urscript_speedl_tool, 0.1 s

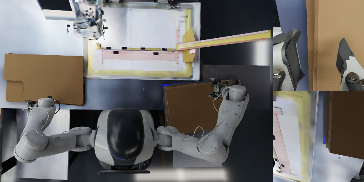R 525 1209 27, -13 96 23, 9 24 -97, 99. L -534 1355 -79, -27 96 6, 3 -5 100, 36. Camera 1421, 4 100 0, 100 -4 0

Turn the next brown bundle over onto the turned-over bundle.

speedl(in_tool([-0.006, 0.003, -0.032, 0.03, 0.03, -0.02]), a=5) # right
rq_move(44) # right
speedl(in_tool([0.000, 0.000, 0.000, 0.00, 0.00, 0.00]), a=5) # left
rq_move(180) # left
